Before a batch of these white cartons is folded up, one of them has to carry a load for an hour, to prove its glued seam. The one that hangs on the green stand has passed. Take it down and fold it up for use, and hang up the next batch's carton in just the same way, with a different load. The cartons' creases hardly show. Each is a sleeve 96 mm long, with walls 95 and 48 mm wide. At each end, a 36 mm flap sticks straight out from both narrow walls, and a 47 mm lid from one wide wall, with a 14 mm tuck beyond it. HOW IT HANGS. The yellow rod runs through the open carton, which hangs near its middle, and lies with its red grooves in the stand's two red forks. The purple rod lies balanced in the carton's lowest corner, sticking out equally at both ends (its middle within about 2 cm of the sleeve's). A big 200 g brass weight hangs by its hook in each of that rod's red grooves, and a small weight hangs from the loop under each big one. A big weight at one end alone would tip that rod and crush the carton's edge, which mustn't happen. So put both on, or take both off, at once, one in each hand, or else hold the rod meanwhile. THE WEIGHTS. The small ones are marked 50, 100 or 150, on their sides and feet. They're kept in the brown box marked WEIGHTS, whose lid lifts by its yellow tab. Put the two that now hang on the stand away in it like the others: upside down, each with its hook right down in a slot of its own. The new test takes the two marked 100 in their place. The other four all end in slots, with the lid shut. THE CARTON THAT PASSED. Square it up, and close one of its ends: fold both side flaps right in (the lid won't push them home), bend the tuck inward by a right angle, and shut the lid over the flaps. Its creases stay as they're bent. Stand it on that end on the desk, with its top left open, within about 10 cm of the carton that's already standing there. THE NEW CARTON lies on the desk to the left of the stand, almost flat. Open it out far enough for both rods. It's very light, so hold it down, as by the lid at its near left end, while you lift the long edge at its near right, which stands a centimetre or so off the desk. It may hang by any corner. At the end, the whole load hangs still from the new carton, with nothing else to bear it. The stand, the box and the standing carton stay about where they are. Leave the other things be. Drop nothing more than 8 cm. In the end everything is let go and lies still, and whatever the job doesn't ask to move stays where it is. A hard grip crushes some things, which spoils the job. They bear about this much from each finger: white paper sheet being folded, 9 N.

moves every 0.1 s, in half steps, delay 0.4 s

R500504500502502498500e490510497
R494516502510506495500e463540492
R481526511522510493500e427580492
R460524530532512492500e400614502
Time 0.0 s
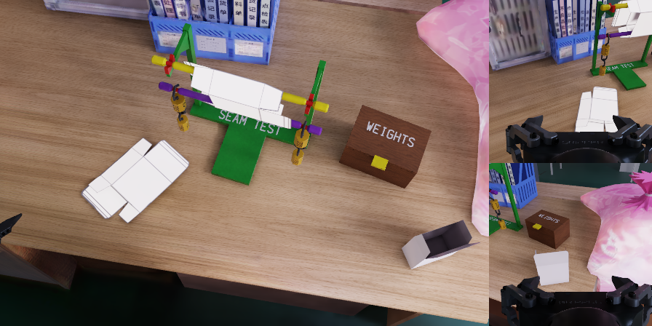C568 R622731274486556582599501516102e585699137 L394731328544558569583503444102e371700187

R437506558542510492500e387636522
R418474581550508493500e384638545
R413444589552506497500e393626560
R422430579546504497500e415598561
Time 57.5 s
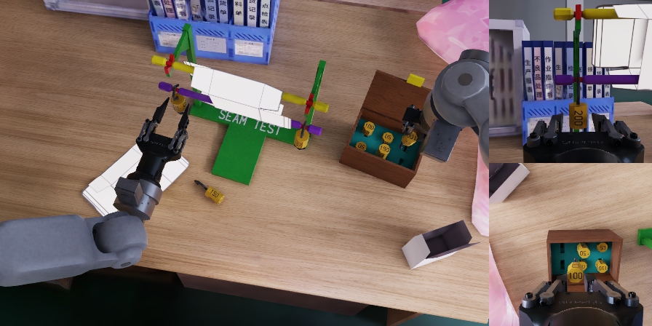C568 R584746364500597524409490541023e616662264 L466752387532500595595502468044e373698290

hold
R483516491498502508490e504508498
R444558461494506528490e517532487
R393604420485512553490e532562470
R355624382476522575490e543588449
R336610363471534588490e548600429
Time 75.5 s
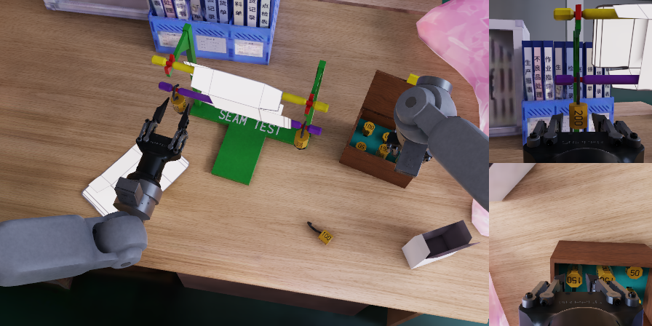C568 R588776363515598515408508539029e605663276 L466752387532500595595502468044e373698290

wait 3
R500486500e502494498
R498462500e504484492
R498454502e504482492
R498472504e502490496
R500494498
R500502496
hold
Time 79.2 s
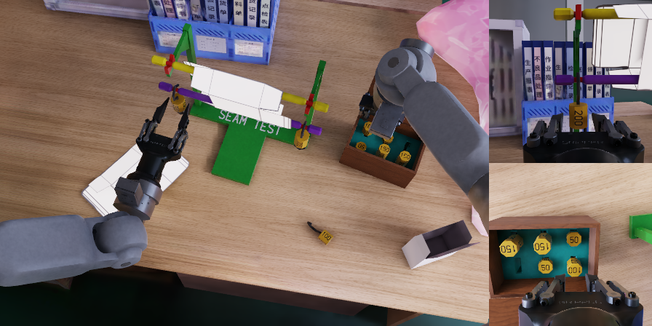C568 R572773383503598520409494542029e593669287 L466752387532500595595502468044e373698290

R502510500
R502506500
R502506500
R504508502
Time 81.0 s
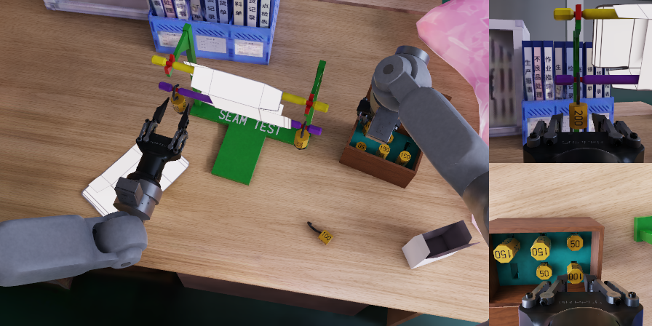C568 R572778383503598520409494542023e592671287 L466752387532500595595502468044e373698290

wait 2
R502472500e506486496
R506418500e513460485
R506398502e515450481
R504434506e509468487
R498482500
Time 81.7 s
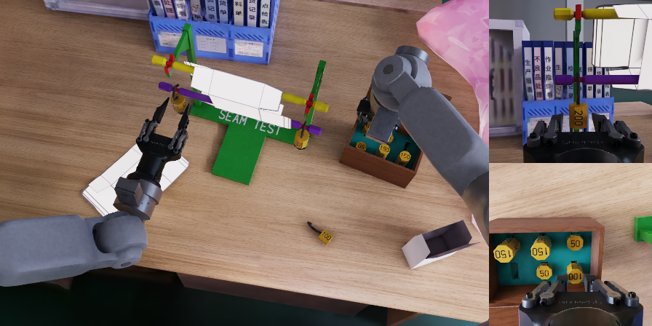C568 R572777382503598519409495542023e593670287 L466752387532500595595502468044e373698290

R496500498
hold
hold
R497488490e508486492
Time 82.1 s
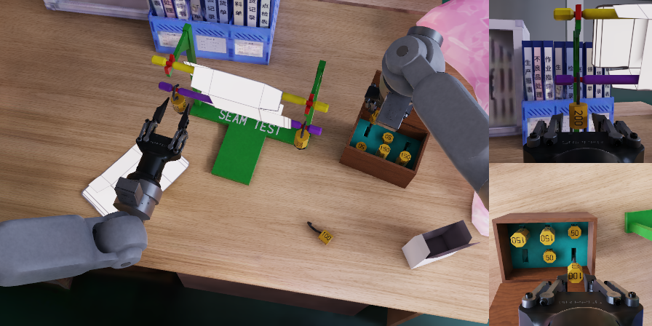C568 R573764383503598520409494542023e594664285 L466752387532500595595502468044e373698290

R492464464498498508490e522456473
R488436431497496514490e539422448
R488422402495498518490e550404425
R477430383493498522490e547406415
R476446387491500521490e540424420
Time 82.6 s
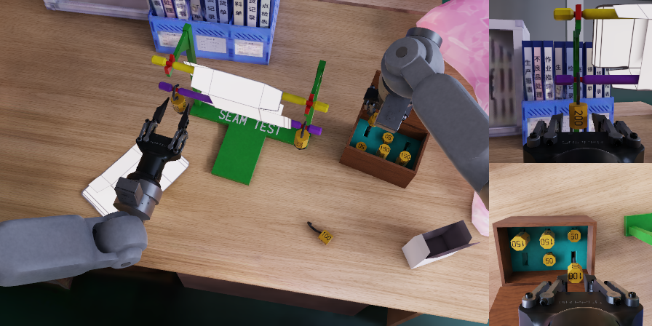C568 R571762379500598519409492541023e597660281 L466752387532500595595502468044e373698290

R483466419493500512490e525454445
R492484464e511480475
R498496492
hold
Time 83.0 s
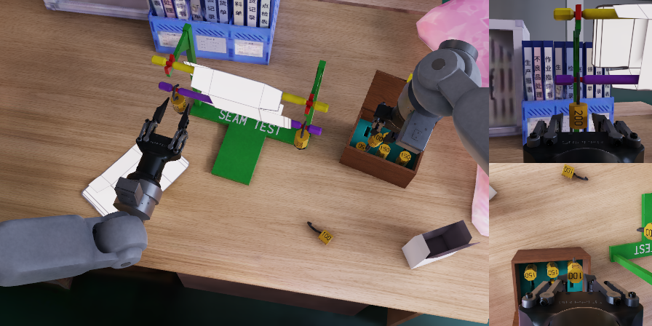C568 R567749358485598514411481542023e604646270 L466752387532500595595502468044e373698290

hold
hold
R482508497498502508490e502506502
R431534484493504524490e505524512
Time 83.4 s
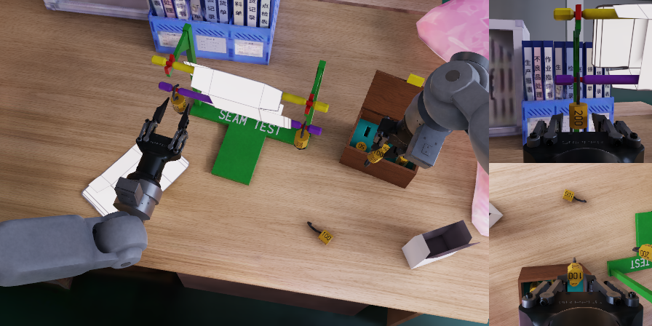C568 R566747354483598512411480542023e606643265 L466752387532500595595502468044e373698290

R368566465487506545490e506550528
R313582448478512565490e506578538
R280578440468522578490e504600544
R269562445463532586490e500620544
R279542456459544590490e498632536
R314530476455556587490e497642522
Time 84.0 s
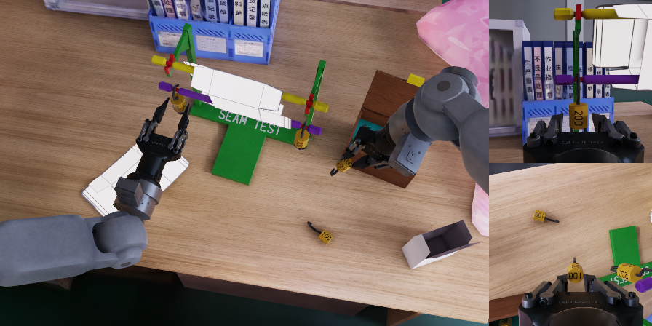C568 R541757349454589507424457550023e607652269 L466752387532500595595502468044e373698290

R358534496450564577490e495646510
R400546512448568567490e490644499
R441566515447566557490e485634487
R473586512448562543490e485620479
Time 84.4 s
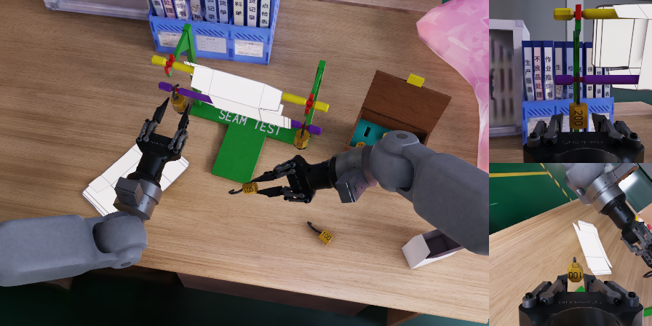C568 R497765343411544512482443580023e607676275 L466752387532500595595502468044e373698290

R492592502454554531490e487598475
R500578492463540520490e489572479
R499550490479522511490e491542486
R496516494492508504490e496518494
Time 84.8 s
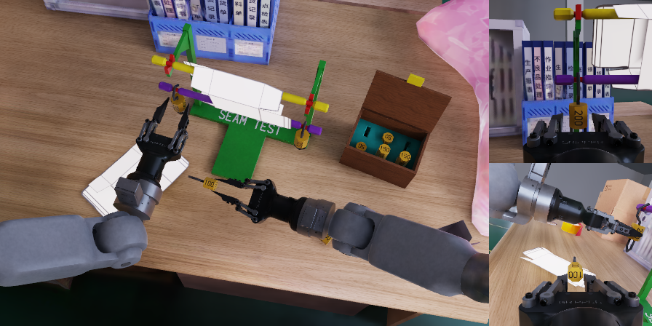C568 R485777348414517548545481587023e605701274 L466752387532500595595502468044e373698290

R494498500
R494494500
R496498498
R496498498
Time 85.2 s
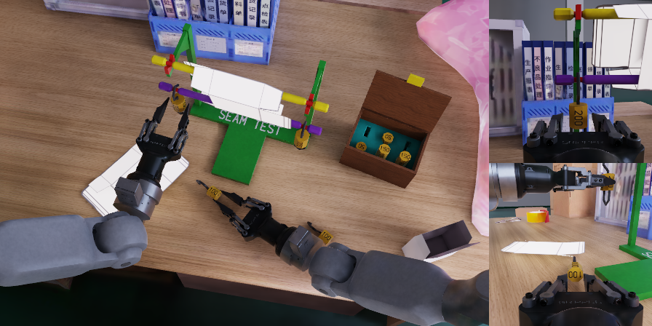C568 R485788347423520561562500579023e604713271 L466752387532500595595502468044e373698290

R496498500
hold
hold
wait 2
R500506500e498504500
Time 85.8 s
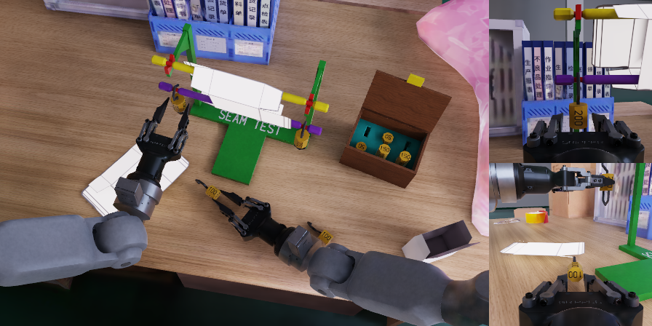C568 R485787347423519561562501578023e604713271 L466752387532500595595502468044e373698290

R500518500e494512500
R502522500e492514500
R502514500e496508500
R500504500
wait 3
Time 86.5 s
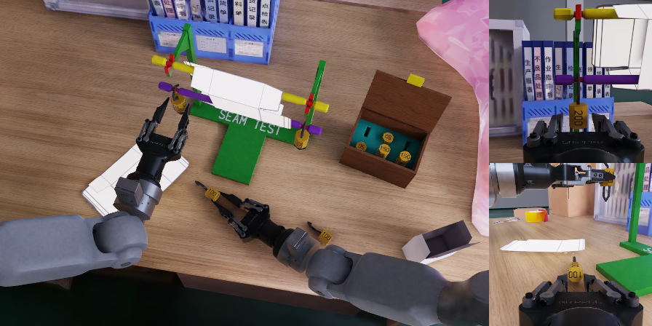C568 R485790347423519561562501578023e603715271 L466752387532500595595502468044e373698290

hold
R502502500500498500524
R502500500500498500524
R502502502500500500518
R502502502500500500505
hold
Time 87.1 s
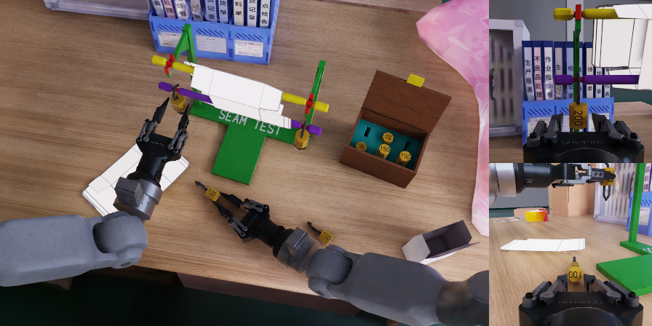C568 R484790347422519560561501579027e603715271 L466752387532500595595502468044e373698290

hold
hold
hold
hold
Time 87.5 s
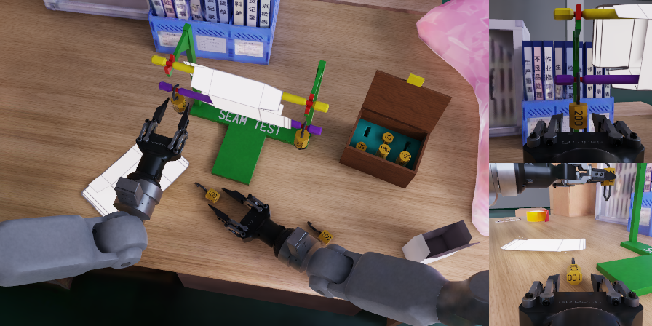C568 R485790347423519560562501579045e603714271 L466752387532500595595502468044e373698290

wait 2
R500490500504496498500e504492502
R502464498514484491500e514468505
R512432497525468481500e528436506
R530414496534456470500e540406504
R552410491540448458500e546384497
R579418484541446448500e547370485
R609426488539448440500e546366471
